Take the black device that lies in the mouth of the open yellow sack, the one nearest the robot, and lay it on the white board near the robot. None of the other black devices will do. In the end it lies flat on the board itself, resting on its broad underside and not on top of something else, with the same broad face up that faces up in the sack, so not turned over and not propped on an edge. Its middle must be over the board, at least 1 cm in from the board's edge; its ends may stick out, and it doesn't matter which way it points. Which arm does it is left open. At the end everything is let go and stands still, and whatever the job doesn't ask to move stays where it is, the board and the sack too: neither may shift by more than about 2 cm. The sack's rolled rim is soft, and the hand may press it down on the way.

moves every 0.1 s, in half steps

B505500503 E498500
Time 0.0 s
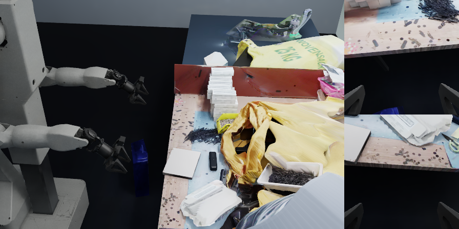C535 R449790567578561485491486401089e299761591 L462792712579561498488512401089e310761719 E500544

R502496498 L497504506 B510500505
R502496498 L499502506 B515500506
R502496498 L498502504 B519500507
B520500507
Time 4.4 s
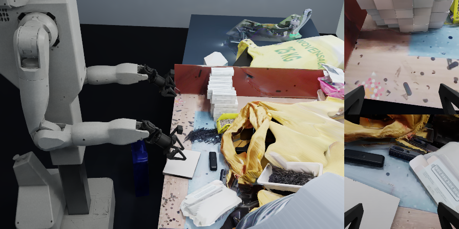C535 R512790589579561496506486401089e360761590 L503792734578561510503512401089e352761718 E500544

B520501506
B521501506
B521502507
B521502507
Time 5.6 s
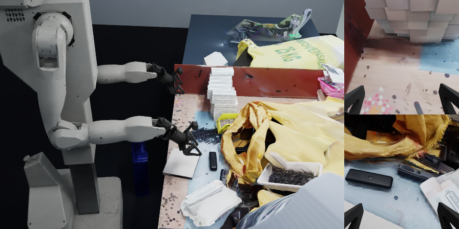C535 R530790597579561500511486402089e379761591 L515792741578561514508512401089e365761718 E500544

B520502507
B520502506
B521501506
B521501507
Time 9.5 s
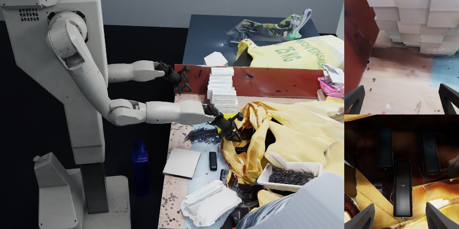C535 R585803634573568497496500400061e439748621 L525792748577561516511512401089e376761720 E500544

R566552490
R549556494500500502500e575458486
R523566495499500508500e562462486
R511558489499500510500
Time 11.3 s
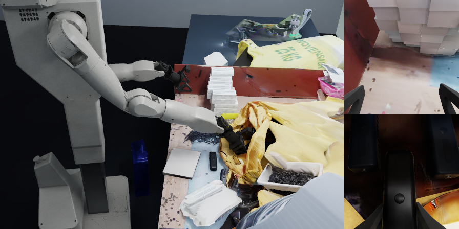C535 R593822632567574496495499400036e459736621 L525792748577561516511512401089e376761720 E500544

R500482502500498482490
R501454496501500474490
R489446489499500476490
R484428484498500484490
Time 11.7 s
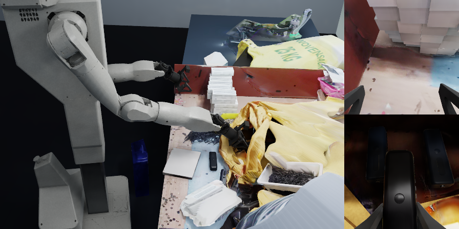C535 R593812633577564498496502400036e449743619 L525792748577561516511512401089e376761720 E500544

R483416478499500494490
R459416471500500500490e433542457
R436422467500500502490e421546453
R404450459497500504490
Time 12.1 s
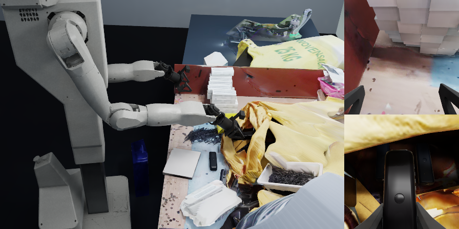C535 R587796632577564499497502400036e438750614 L525792748577561516511512401089e376761720 E500544

R377488456497500510490
R356516463498498512490
R350520462501496510490e366540444
R350512460499494508490e361530434
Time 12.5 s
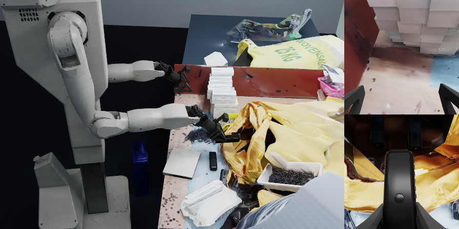C535 R561797626572570500499502400036e415758607 L525792748577561516511512401089e376761720 E500544

R344514457497490508490e358522427
R338522457497488508490e355514423
R332530460499488508490e349504420
R330548460499488510490e349494418
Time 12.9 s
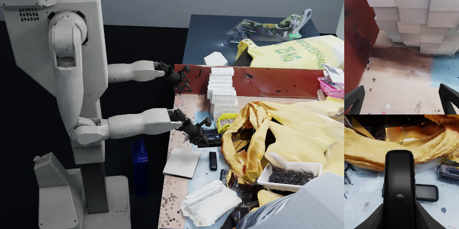C535 R538800619569572503503501400036e395761596 L525792748577561516511512401089e376761720 E500544

R332558460499488508490e354486416
R349566466499492506490e368480428
R365572470498494502490e380476442
R400570477e417480459
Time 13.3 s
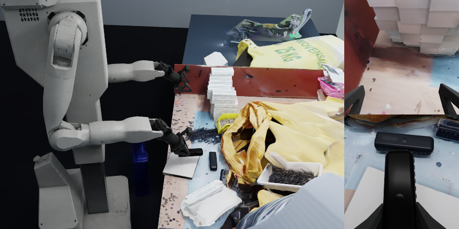C535 R515811614567574506507501400036e375759587 L525792748577561516511512401089e376761720 E500544

R435564486
R473546492
R501522494
R506508497
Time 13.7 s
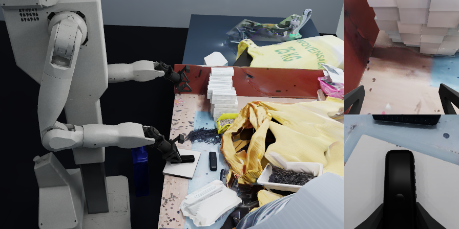C535 R508820614566575506508501400036e369757584 L525792748577561516511512401089e376761720 E500544

R505502495
R503500494
R501500494
R501502494
R501502494
R503500494
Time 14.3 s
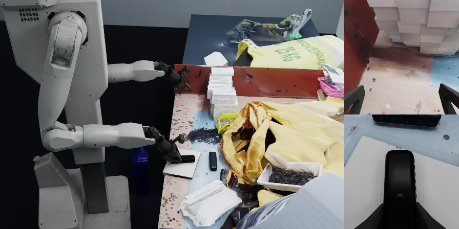C535 R508820614567574507509501400036e369757584 L525792748577561516511512401089e376761720 E500544

R501500496
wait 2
R500502498500502500525
R500502498500500502525
R500502500500500502523
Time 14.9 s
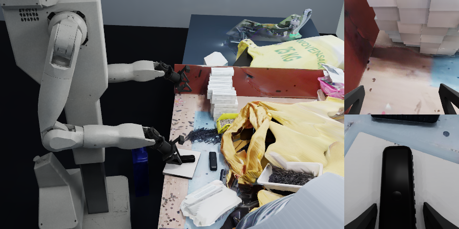C535 R508821613566575506509501400055e369757584 L525792748577561516511512401089e376761720 E500544

R503492504502500498506
R503492504
R502496502
hold
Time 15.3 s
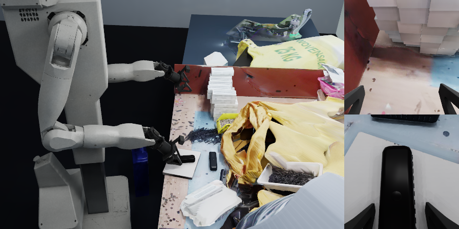C535 R508821613566575506508501400060e369757584 L525792748577561516511512401089e376761720 E500544

R496480501500500500516
R492462501500500500516
R480436499500500500524
R466424496500500500516
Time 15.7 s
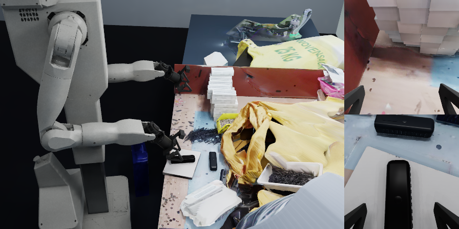C535 R508811613567574506509500400084e367757583 L525792748577561516511512401089e376761720 E500544

R450422498500500502509
R446422497
R464454497e468486482
R484486500e488492482
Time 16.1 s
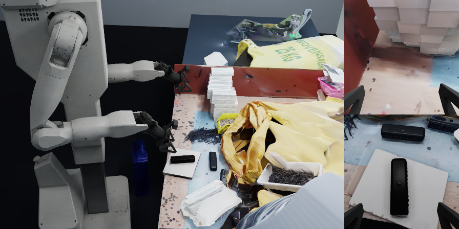C535 R500798612567574506508501400089e359754582 L525792748577561516511512401089e376761720 E500544

R495506495
R498504498
hold
hold
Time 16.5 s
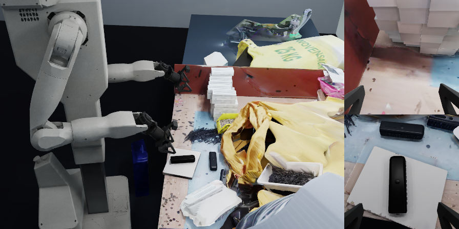C535 R500798612566575505508500400089e359754580 L525792748577561516511512401089e376761720 E500544

hold
hold
hold
hold
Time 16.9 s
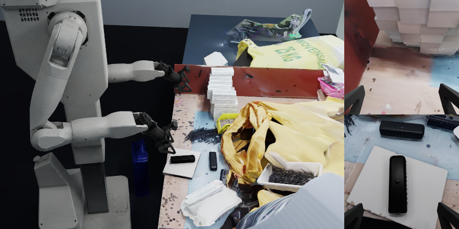C535 R500799612566575505508500400089e359754580 L525792748577561516511512401089e376761720 E500544

hold
hold
hold
hold
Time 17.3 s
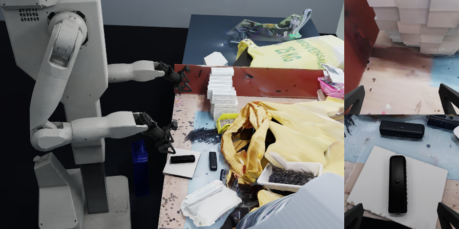C535 R500799612566575505508500400089e359754580 L525792748577561516511512401089e376761720 E500544

hold
hold
hold
hold
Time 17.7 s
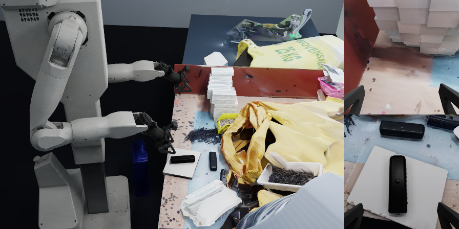C535 R500799612566575505508500400089e359754580 L525792748577561516511512401089e376761720 E500544

done
